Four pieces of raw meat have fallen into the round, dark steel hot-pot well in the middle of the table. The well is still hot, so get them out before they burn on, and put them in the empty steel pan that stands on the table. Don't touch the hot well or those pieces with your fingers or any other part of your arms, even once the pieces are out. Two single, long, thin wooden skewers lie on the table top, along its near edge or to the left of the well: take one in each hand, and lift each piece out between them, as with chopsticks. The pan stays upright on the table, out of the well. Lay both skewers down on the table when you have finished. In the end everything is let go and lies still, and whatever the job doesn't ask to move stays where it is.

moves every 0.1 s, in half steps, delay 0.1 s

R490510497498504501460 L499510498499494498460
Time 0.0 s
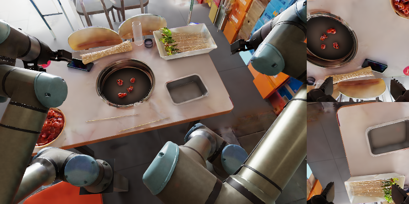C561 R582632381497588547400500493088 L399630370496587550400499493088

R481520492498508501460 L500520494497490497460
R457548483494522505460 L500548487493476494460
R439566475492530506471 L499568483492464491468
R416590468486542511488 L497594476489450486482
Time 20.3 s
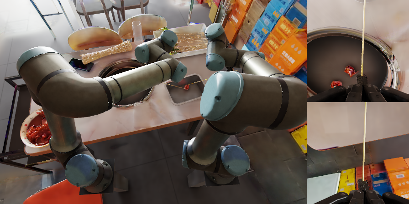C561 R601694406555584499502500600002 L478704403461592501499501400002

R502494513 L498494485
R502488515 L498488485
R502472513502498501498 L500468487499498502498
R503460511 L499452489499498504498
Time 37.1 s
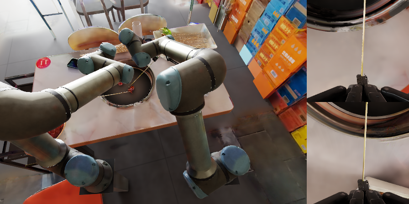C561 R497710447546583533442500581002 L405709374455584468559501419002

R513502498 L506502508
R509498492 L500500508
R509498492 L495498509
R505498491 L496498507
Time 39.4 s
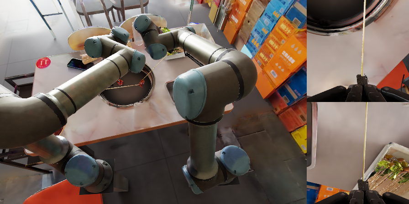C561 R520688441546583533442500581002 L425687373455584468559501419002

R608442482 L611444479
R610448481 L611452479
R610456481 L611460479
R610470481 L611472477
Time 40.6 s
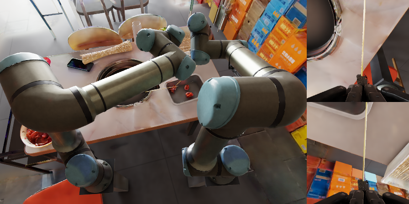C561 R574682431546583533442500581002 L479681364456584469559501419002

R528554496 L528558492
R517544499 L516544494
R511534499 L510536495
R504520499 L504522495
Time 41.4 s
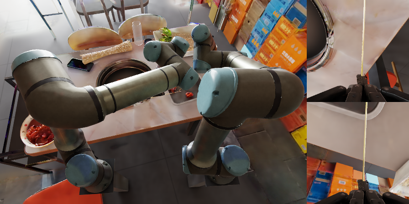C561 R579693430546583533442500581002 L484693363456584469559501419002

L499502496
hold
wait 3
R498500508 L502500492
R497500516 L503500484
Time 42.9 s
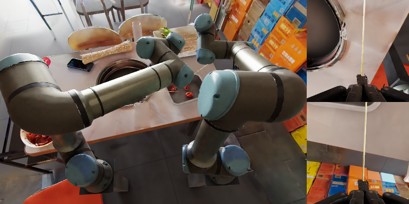C561 R584685426549585520460502592002 L473683369450584480541502409002

R441472453496540505498 L366464606504542499498
R428484453496540505498 L358478612504542499498
R410504452494540505498 L354496617504542499498
R406516451494540505498 L356504618504540499498
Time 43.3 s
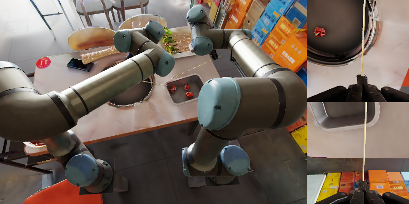C561 R574681417550587504485504599002 L449677388447585496515504401002

R400528449496540505498 L364518618504540499498
R401534447496542505498 L371524618504540499498
R398544442498540506498 L383534617504540499498
R394548441496540505498 L388540617504540499498
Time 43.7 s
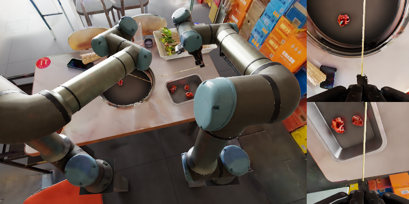C561 R556686407546588489511506599002 L425681410449585512489507401002

R391552440498540508498 L396544617504540499498
R387554439498540508498 L400544618502540499498
R380554439500540508498 L407544616502540499498
R375556437498540506498 L413544616502540499498
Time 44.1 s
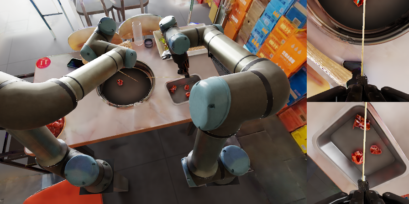C561 R536696396537590477536509593002 L406688431455585526464510407002

R368554439498540508498 L420544614502542499498
R363554442498540508498 L426544616502542499498
R360552445500540508498 L432544609503540497498
R359552449500538506498 L437544606503538497498
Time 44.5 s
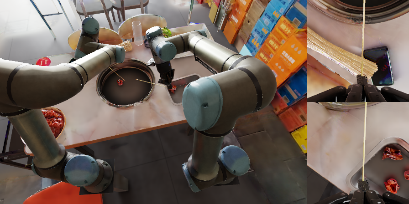C561 R512706385526591468558512580002 L392697452465585538441511420002

R375544458501532504498 L448538589501532496498
R391538465501526504498 L459530575501528498498
R427524478501518502498 L475520549501518498498
R450514485501512502498 L482514532502512499498
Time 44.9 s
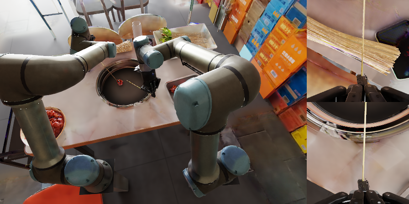C561 R490714378516592464573514567002 L383703468475586545426513434002

R478504496 L492506514
R488502498 L494502507
hold
hold
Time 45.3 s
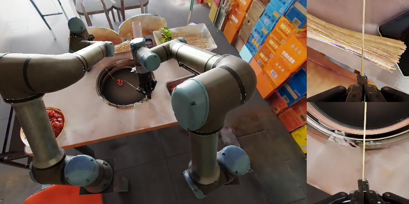C561 R485715376514592464575514565002 L382705470477585547424515437002

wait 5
R498508512 L504508493
R495516524 L507518485
R487532530 L515534477
R481540528 L522538475
R484542518 L520540481
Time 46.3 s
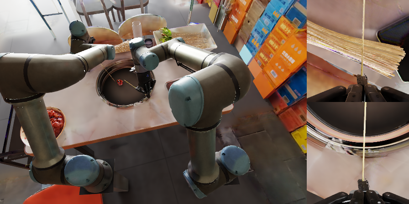C561 R484719380514592464575514565002 L383708468477585547424515437002

R488538511 L512538487
R493524502 L507524498
R493512496 L508512500
R492500491 L511502503
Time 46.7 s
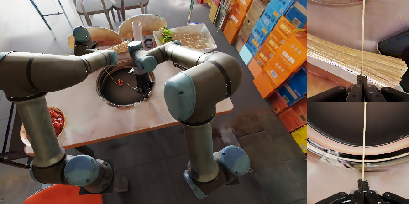C561 R481725382514592464575514565002 L386714466477585547424515437002

R492498491 L511498505
R493498494 L511498503
R493498496 L513498500
R492498498 L514500496
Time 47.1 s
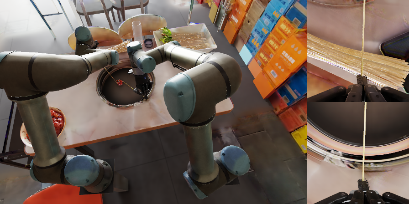C561 R480725381514592464575514565002 L387714467477585547424514437002

R490500499 L514500496
R492500498 L512498495
R494500498 L514498496
R497500497 L509496497
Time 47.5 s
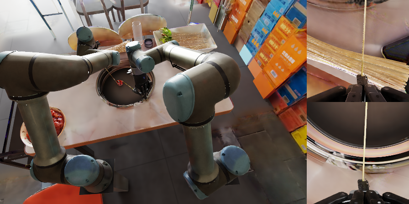C561 R479725381514592464575514565002 L389714466477585547424514437002

L506496500
L502496499
hold
hold
hold
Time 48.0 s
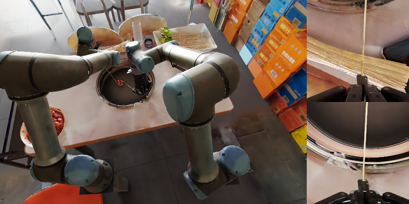C561 R479725381514592464575514565002 L390714466477585547424514437002

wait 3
R500496500 L500496500
R500492500 L500492500
R500480500 L502480501
R500470500 L501472502
R509456498 L510458501
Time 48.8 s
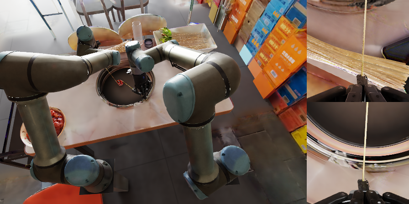C561 R479723381514592463575514565002 L390712466477585547424514437002

R518450495 L520452498
R541444489 L540446491
R557446486 L555446485
R582448479 L580448478
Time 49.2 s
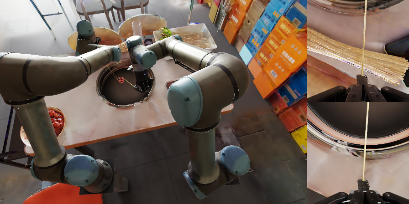C561 R483714380514592464575514565002 L395703465477585547424515437002

R595452474 L592452473
R612454469 L607456470
R616456468 L612456469
R619456467 L616456468
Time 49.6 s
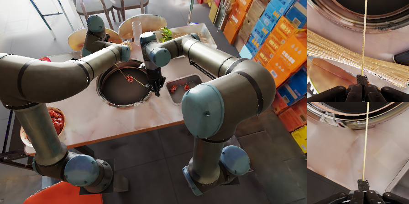C561 R500705375514592464575514565002 L412695460477585547424515437002

R619456467 L614458467
R619456467 L615458466
R619456467 L615458466
R619460467 L614460467
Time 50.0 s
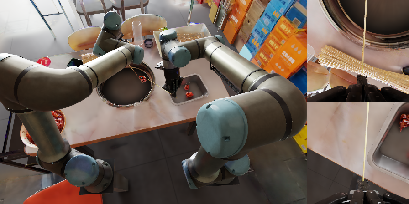C561 R522697368514592464575514565002 L434687453477585547424515437002

R619462467 L614462469
R619470465 L616470470
R619476467 L616474468
R614490467 L611488471
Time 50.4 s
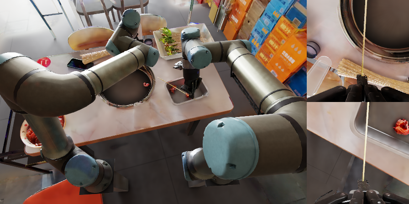C561 R543691362514592464575514565002 L455681447477585547424515437002

R610500468 L605498471
R601518470 L595518474
R594528472 L591530475
R580542478 L577544479
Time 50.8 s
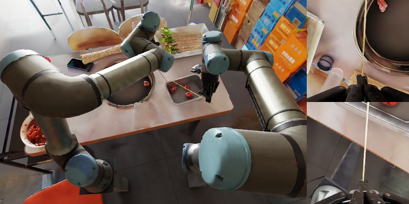C561 R562692356514592464575514565002 L475681442478585547424515437002

R568548481 L566550482
R550550486 L547554489
R539548489 L536554492
R523540492 L520544496
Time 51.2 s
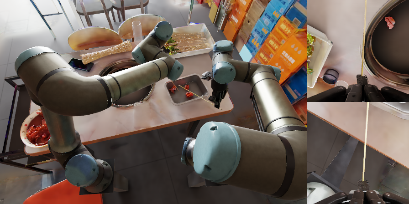C561 R573700353514592464575514565002 L486689439478585547424515437002

R516532494 L511534497
R507520498 L502522499
R504512499 L500516500
R502506499 L498510501
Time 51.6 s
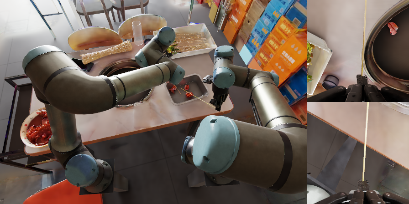C561 R576706353514592464575514565002 L489695438478585547424515437002

L498506501
L498504501
L498504501
L498504501
hold
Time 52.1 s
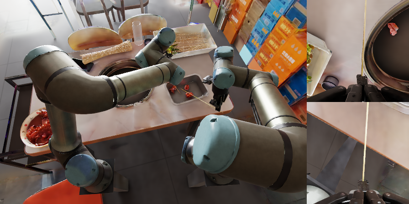C561 R576706352514592464575514565002 L489696438477585547424515437002

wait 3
R505490504498498499498 L495496496498498501498
R508482509499496498498 L492492493498496501498
R514460523498488493498 L479480487496488499498
R516444532497482491498 L468470482497482497498
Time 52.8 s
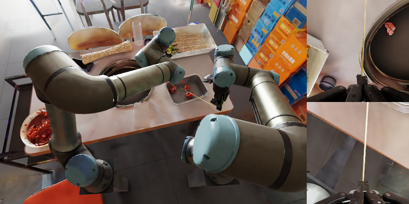C561 R577704353516592463574514566002 L487695437476586545425513435002

R511418553493474488498 L440456476494474498498
R501404565492470485498 L425450473494470498498
R474402586491466481498 L394452477494466498498
R454410597491466481498 L377462480495466496498
